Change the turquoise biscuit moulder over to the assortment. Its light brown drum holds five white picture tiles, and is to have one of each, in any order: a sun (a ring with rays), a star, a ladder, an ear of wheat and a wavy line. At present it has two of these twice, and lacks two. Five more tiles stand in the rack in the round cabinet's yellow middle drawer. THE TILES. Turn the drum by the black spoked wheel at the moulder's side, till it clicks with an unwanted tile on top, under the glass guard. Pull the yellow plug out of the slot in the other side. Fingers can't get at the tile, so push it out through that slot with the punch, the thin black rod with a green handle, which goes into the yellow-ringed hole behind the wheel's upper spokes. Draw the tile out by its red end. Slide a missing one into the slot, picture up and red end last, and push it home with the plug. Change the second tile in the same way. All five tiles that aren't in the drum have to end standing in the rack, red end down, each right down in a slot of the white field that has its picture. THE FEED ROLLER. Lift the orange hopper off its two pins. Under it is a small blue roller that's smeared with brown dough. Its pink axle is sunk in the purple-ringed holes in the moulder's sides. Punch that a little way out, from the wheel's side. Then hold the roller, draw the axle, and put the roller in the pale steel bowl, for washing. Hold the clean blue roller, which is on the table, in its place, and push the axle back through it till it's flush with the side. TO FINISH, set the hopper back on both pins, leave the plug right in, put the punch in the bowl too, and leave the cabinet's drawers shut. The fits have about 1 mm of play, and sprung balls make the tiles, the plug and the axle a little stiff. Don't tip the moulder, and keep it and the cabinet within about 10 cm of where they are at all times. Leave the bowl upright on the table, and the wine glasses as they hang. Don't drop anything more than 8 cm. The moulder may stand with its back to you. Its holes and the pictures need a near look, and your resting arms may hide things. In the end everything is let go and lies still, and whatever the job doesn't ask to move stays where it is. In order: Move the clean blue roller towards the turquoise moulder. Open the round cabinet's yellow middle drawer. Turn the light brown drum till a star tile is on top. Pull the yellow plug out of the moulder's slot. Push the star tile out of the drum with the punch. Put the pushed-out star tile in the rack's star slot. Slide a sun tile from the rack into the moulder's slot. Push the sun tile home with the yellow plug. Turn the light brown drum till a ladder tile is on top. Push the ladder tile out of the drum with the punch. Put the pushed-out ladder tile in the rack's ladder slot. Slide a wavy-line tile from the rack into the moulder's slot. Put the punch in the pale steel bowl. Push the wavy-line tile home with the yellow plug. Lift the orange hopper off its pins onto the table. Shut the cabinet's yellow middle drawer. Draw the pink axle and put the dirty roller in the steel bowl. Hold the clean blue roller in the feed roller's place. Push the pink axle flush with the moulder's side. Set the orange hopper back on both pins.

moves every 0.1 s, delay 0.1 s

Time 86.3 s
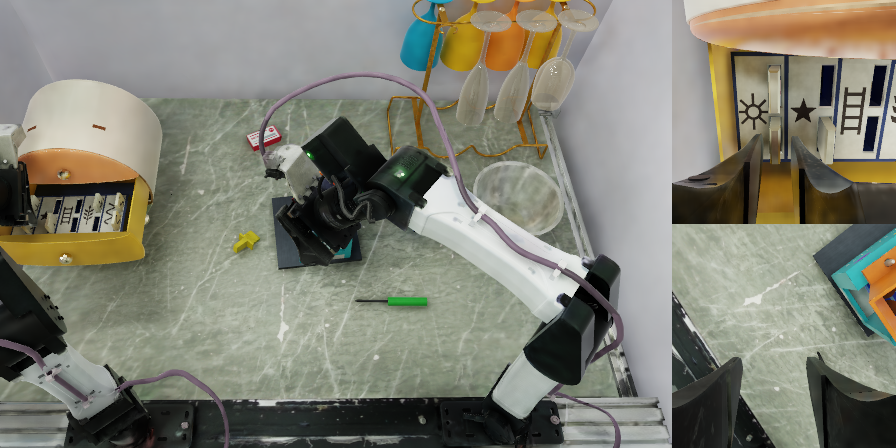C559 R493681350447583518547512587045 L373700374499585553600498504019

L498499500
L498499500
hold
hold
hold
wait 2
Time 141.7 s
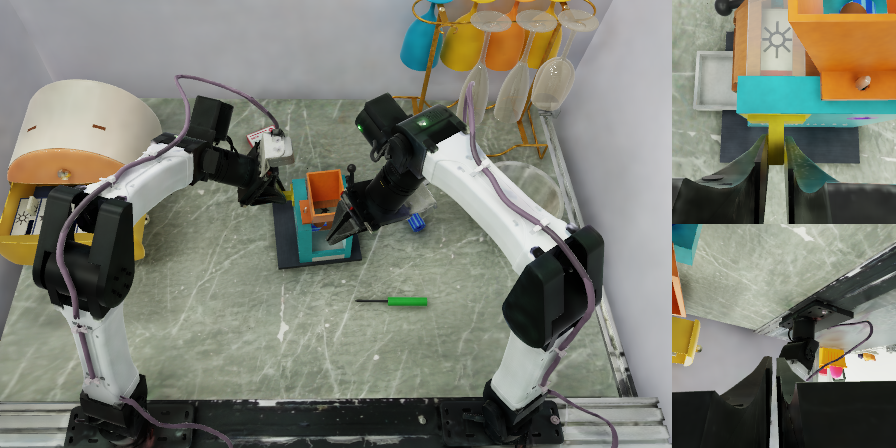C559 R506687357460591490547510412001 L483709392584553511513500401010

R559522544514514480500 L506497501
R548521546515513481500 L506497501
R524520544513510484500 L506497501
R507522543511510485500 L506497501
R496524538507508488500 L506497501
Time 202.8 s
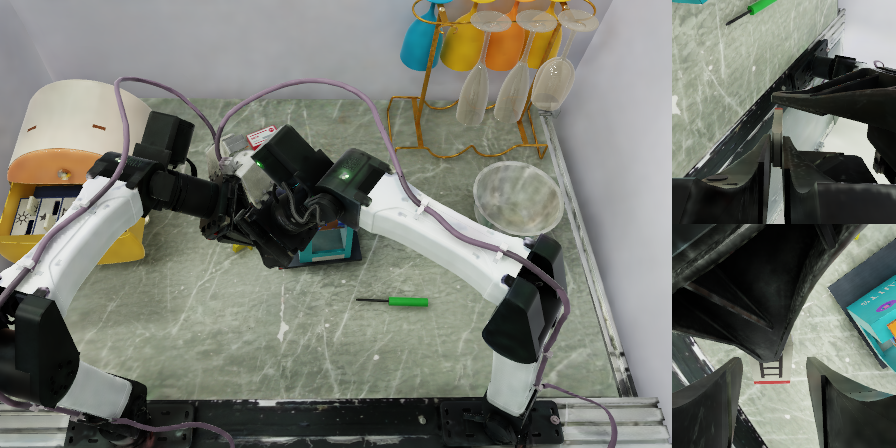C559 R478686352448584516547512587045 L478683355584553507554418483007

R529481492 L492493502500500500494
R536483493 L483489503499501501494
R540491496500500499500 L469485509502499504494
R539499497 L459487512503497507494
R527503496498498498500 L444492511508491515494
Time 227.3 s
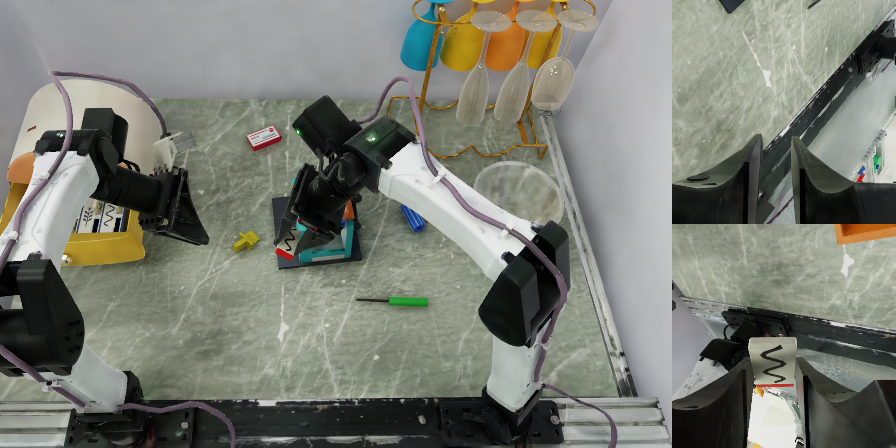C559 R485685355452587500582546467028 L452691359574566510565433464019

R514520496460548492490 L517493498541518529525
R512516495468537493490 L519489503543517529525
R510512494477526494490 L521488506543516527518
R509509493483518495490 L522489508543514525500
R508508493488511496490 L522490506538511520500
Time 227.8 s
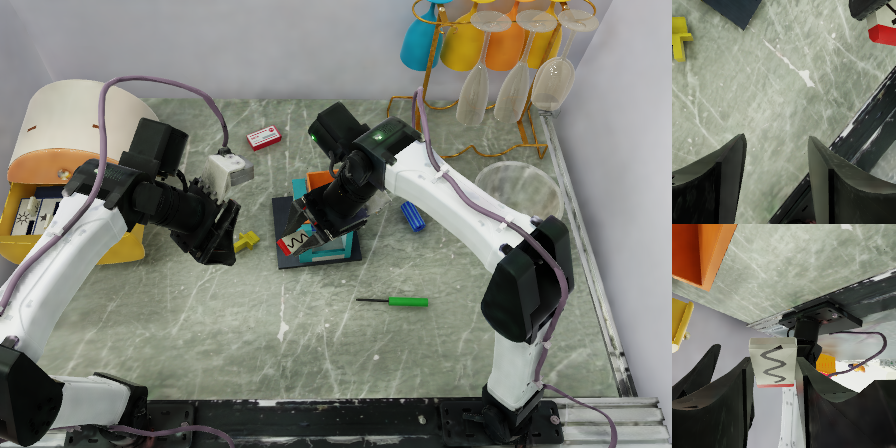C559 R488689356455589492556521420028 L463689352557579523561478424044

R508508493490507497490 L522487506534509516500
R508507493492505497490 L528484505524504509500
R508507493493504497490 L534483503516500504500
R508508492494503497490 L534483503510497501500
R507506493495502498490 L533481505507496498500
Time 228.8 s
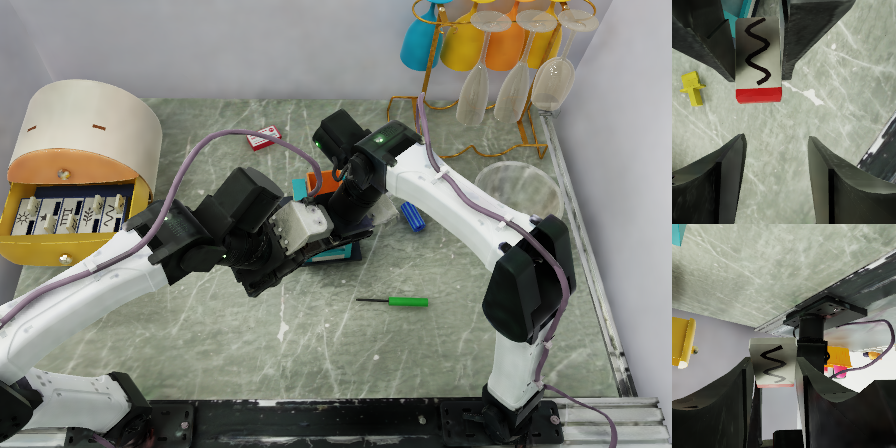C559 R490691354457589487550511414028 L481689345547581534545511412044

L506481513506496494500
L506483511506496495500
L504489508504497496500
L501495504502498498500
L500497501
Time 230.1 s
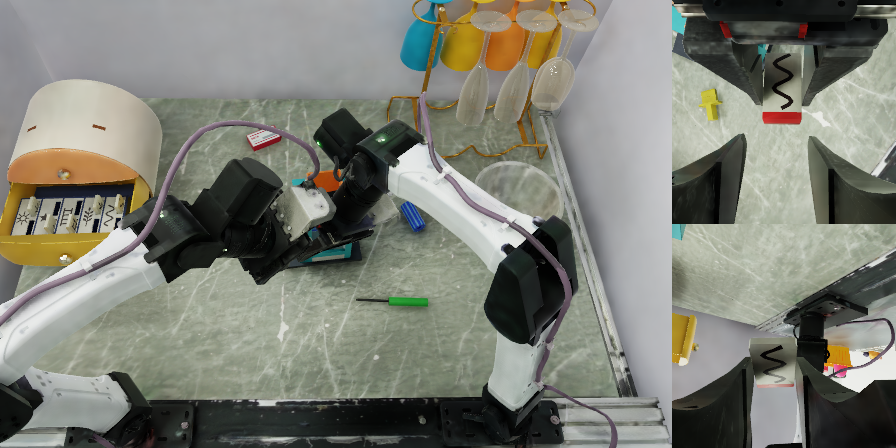C559 R490690354456589487549512414028 L484683349551575542550514415044

L514510505499502501500
L510509504
L507507502
L505504500
L504502499
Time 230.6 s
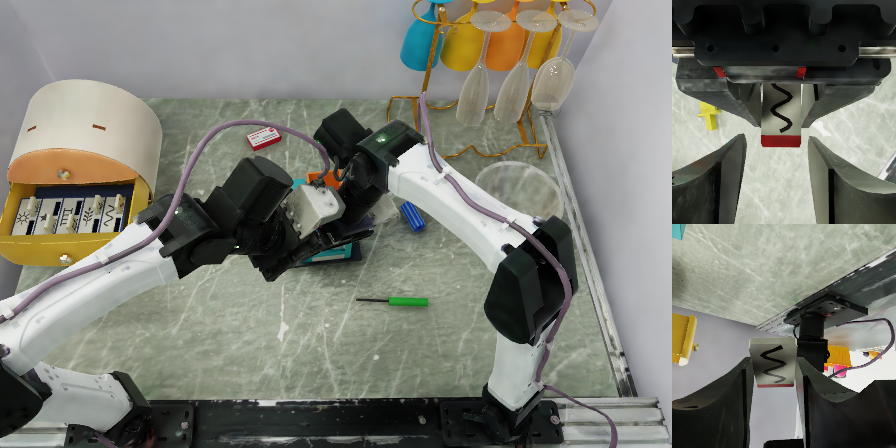C559 R490690354456589487549512414028 L487685351551575542549514414044

L503503499
L503503499
L503504499
L502503499
L501502499
hold
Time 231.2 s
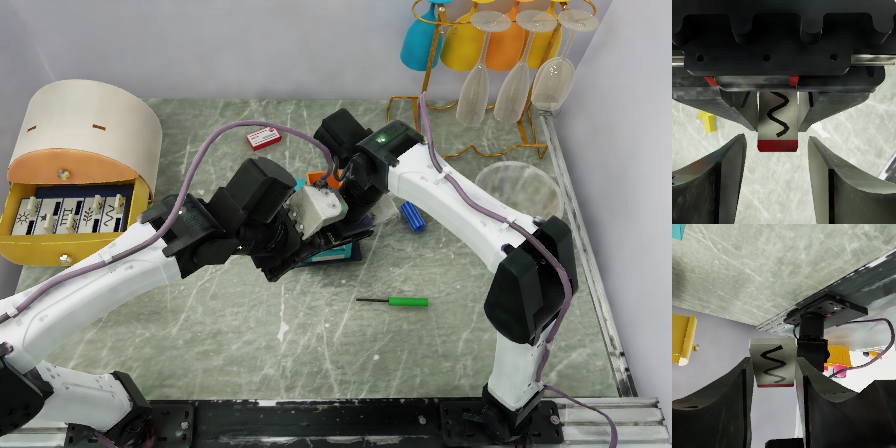C559 R490690354456589487549512414028 L488686351551575541549514414044

hold
hold
L500500500500500500460
L500500500500500500460
L500500500500500500468
L500500500500500500473
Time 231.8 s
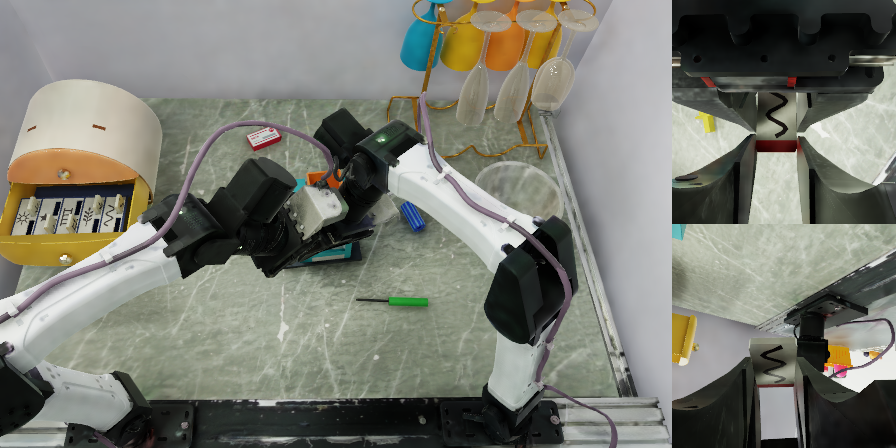C559 R490690354456589487549512414028 L488686351551575541549514414027

L500500500500500500473
L500500500500500500473
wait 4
R500500500500500500519
R500501500500500500518
R500500500500500500518
hold
hold
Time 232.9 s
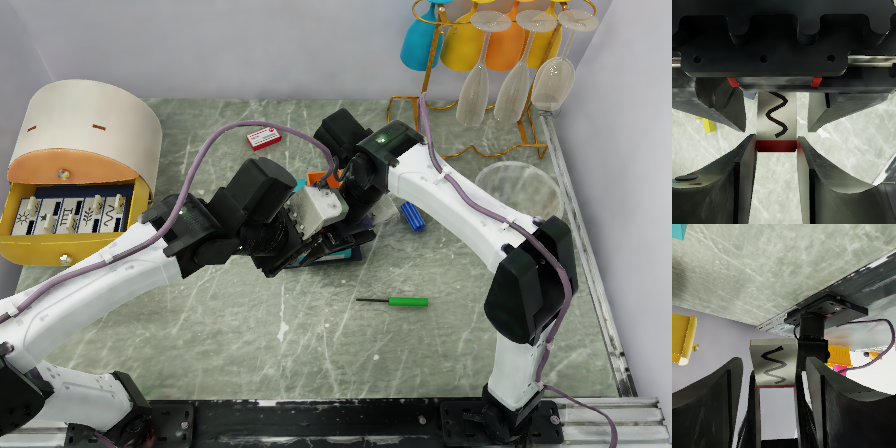C559 R490691354456589487550512414045 L488686351551575541549514414027

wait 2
R503493499499500499500
R506485497
R509480498 L489498495500503500490
R511475499500499500500 L478496489499506500490
R521480501501499501500 L471499495497512499490
R530486501 L466504502496517498490
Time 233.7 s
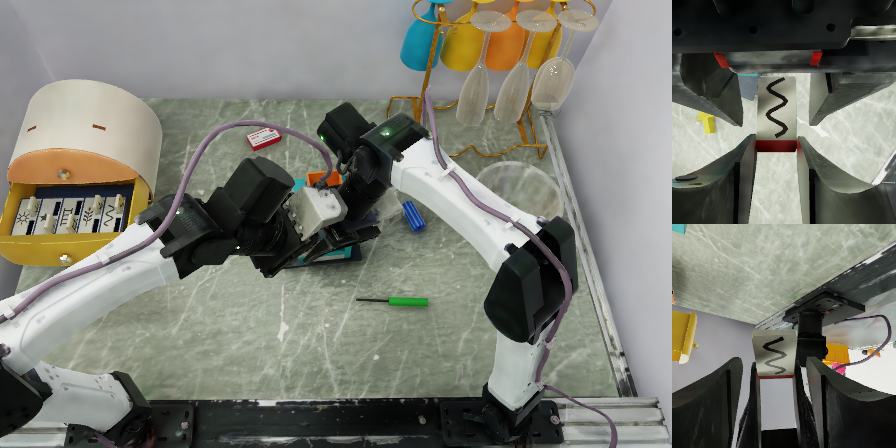C559 R492688354457589487550511414045 L487684350554574540546513412027

R536496501502502500500 L470519517494522496490
R540504498502505499500 L479532526493526496490
R544517494502509497500 L485541542494529489490
R545526499504513496500 L492544552495533481490
R550540504505517494500 L492541562500529473490
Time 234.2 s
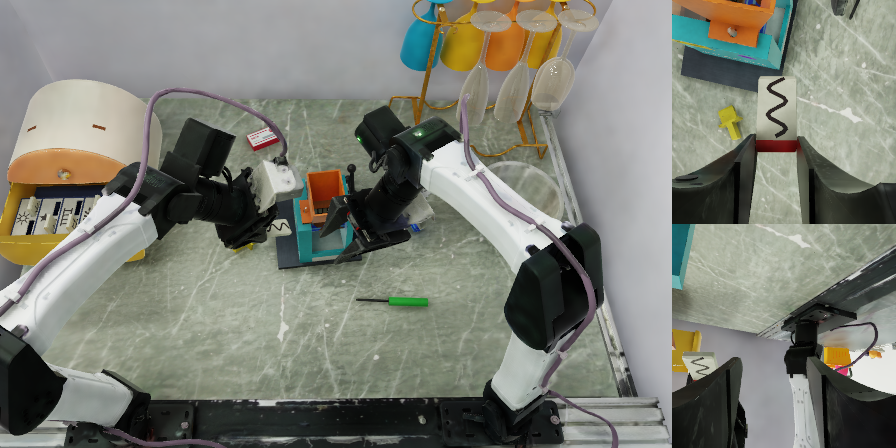C559 R506693354458590486544507411046 L476690364564572525531505405027

R555549508505521492500 L492533567506524467490
R558555509504523491500 L495521559511517468490
R560556510504524490500 L496513550513512471490
R555551509503522490489 L507504530510508478490
R550546508503520491489 L517500516506506484490
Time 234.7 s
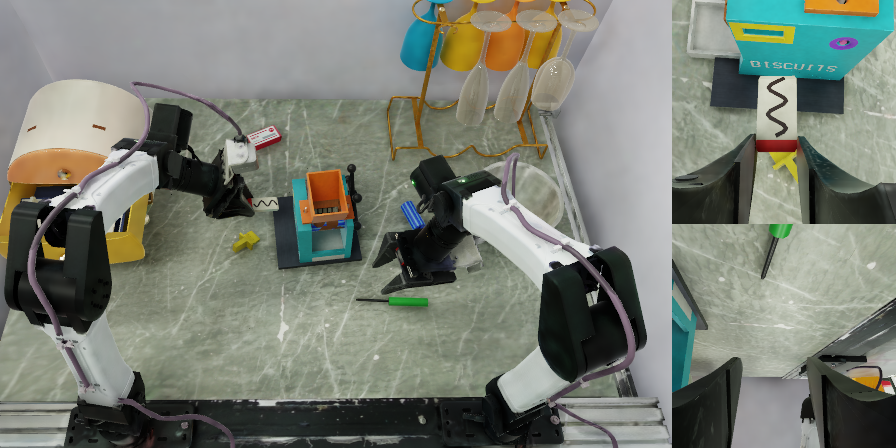C559 R529716351467594491522499402044 L468709388584552514518497402027

R538534507502516492491 L519494505504506489490
R530525505502513494500 L515493498501505492490
R517511506503508496500 L510496493498504494490
R510504506503505497500 L506497492496503495490
R505499505503503498500 L505498492495502495490
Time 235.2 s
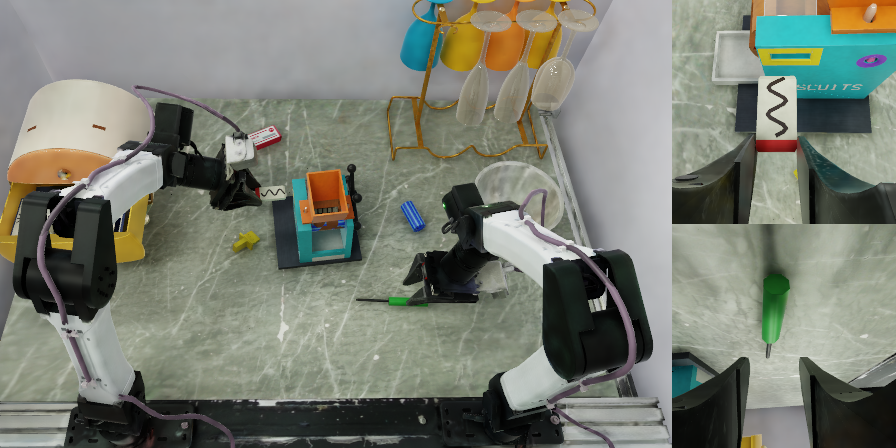C559 R541729351472596494506496400035 L471709393588545515514505401027

R503497504502503498500 L505498491495502495490
R503497503502503498500 L504499492496502496490
R504498502501503498500 L503500493497502497490
R503497501501503498500 L501502495497501499490
R502497501 L500503496
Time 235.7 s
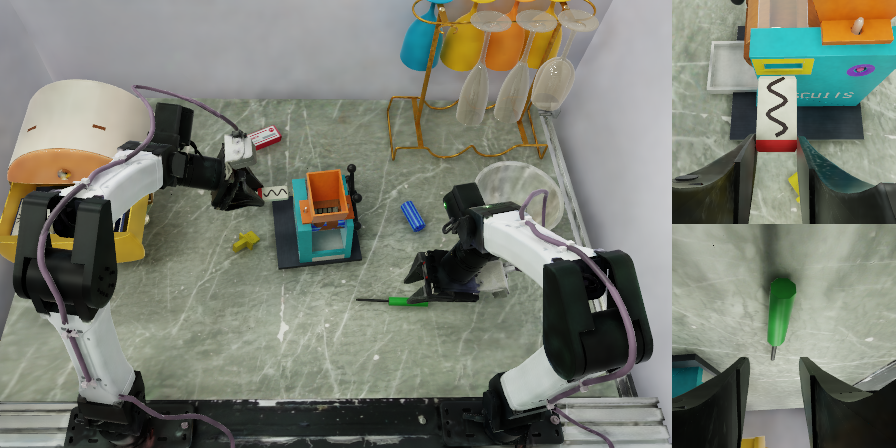C559 R542729352473596496505497400035 L472707392590541512512502401027

R502498500 L499504497
L499503498
L499502498
R500501498
R500501498
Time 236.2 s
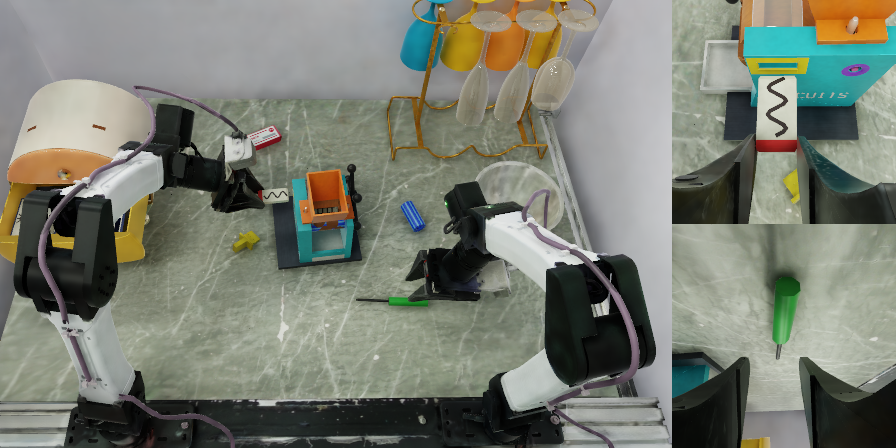C559 R542728353474596498503499400035 L472708391590541511512500401027

R500501498
R500501498
R500501498
R500501498
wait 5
L502500501
L504500501
L507500501501499501490
L508500501
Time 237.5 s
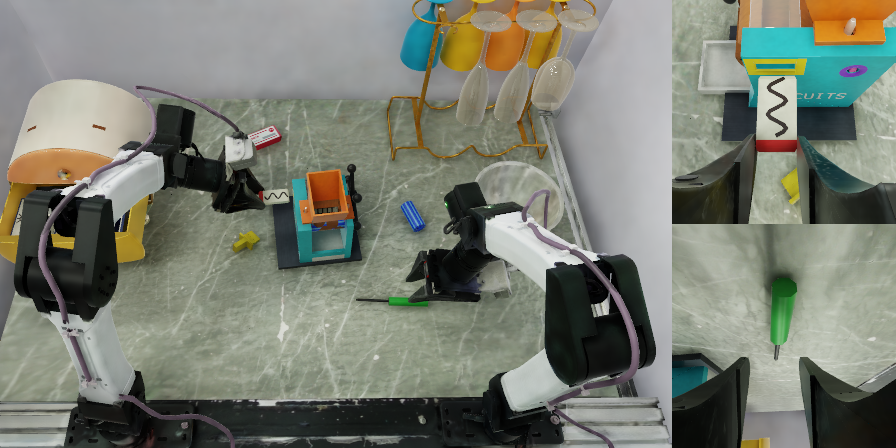C559 R542728353474596498503498400035 L473708391590541510512499401027

L505500502
L502500503
L499498504
L499498504
L499498503
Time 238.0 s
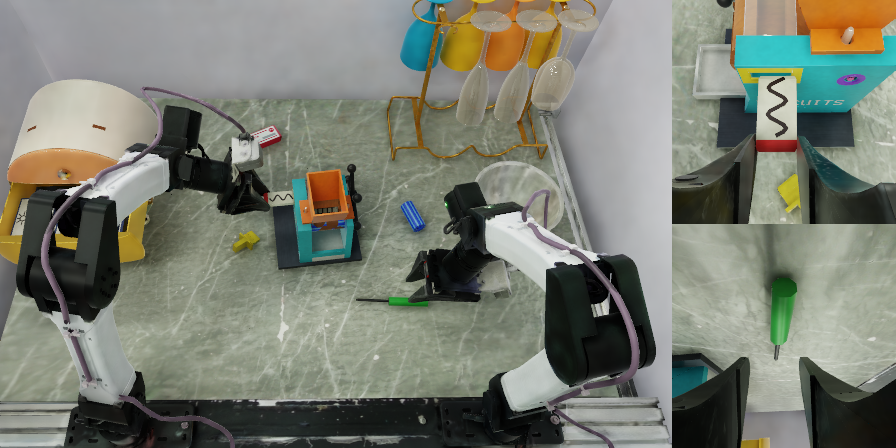C559 R542728353474596498503498400035 L475709390590542510512499401027

L499498503
L499498503
L499497502
L499497501
L499497500
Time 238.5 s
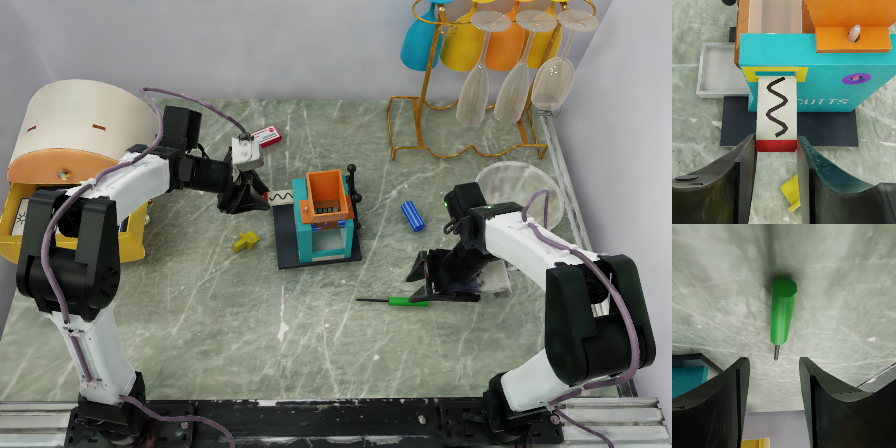C559 R542728353474596498503498400035 L475709391590542512513500401027

L500497500
L500496500
L500496500
L500497500
hold
hold
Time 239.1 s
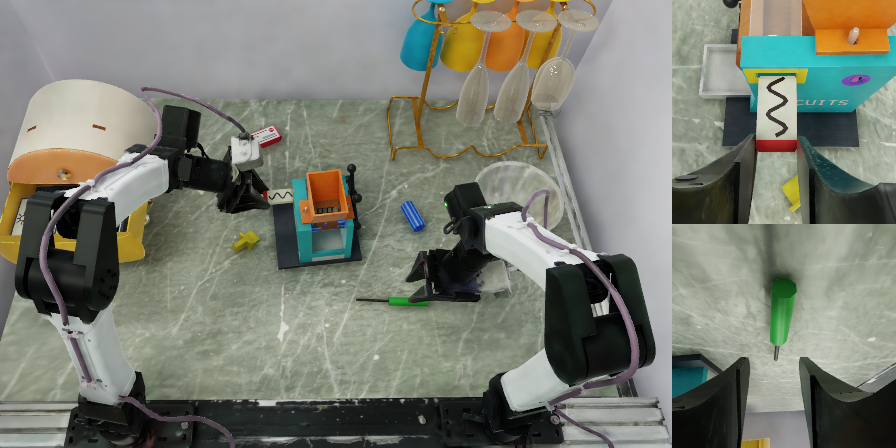C559 R542728352474596497503498400035 L475708391590542512513501401027

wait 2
L501500501
L502500501
L503500501
L504500501
L507500502
L509500503
L510500503
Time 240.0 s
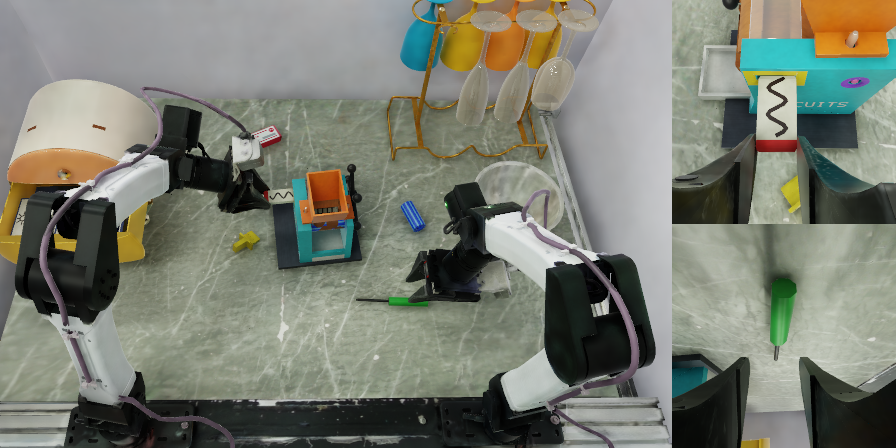C559 R542728352474596497503498400035 L475708391590542512513501401027

L511500503
L511500503
L512500503
L513500503
L513500503
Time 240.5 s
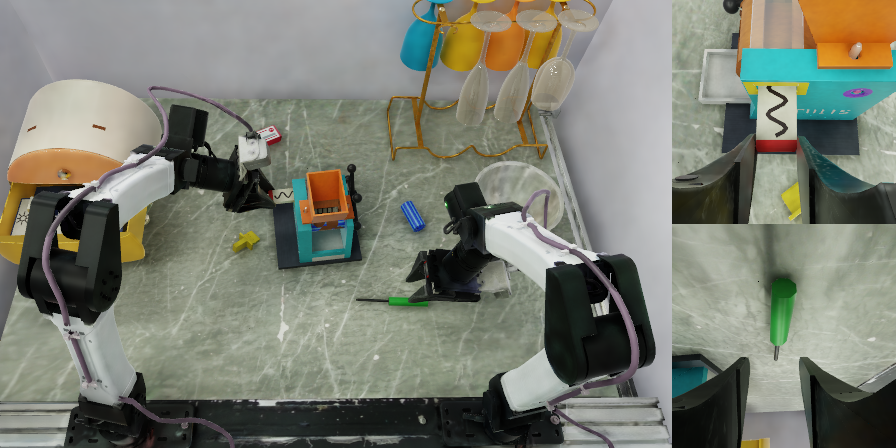C559 R542728352474596497503498400035 L477708391589543513514501401027

L514500504
L515500504
L515500504
L516500503
L516500503
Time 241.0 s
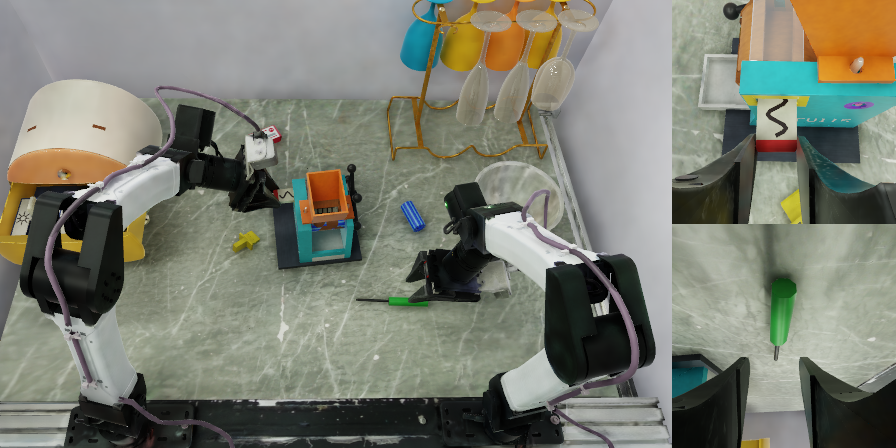C559 R542728352474596497503498400035 L480708392589544514515501401027

L516501503500502498490
L514501503500503498490
L512501503499503497490
L510501502499503497490
L509501502499503497490
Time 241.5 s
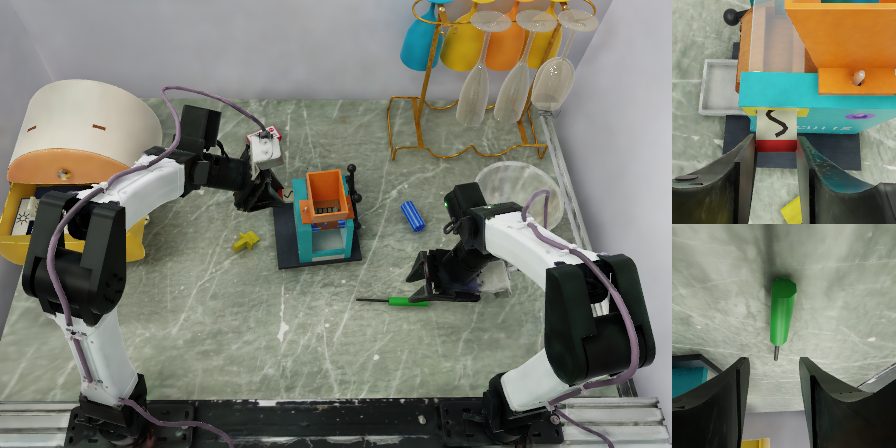C559 R542728352474596497503498400035 L482708392588545515515502401027

L509501502499503497490
L509501502499503497490
L508501502500503498490
L507500501
L503500500
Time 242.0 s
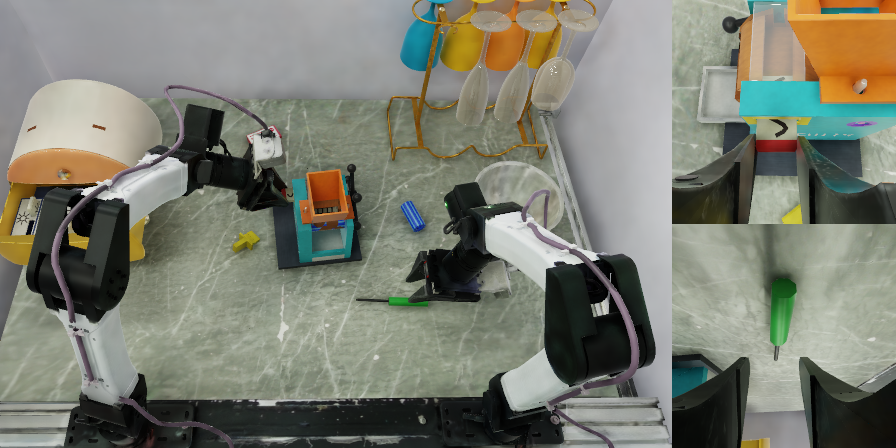C559 R542728352474596497503498400035 L484708393589543513514501401027

hold
hold
hold
R500506502501503500500 L499500500500500500514
R500513504503506501500 L499500500500500500511
R500520502503508501500 L494501498500500500510
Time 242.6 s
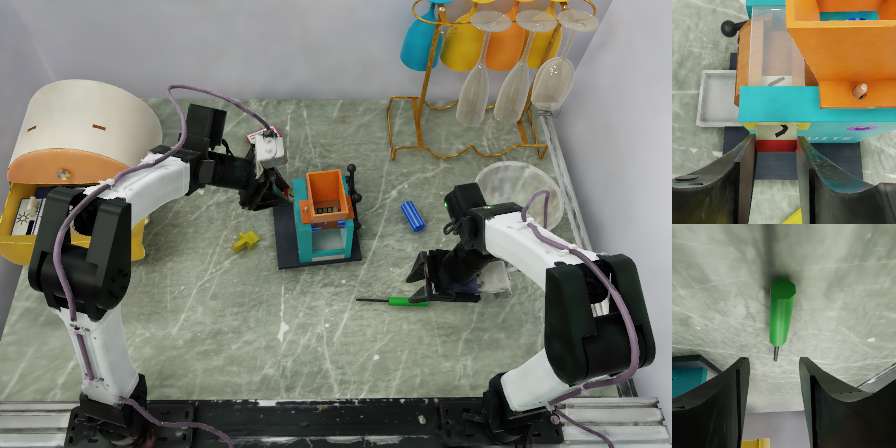C559 R542729352474596497502498400035 L484708392590542512513501401032

R499523504503508501500 L487502498
R497520505502506501500 L481503498
R495518506502504501500 L475504498
R495511506502503501500 L477503498
R496505507503502501500 L482503498
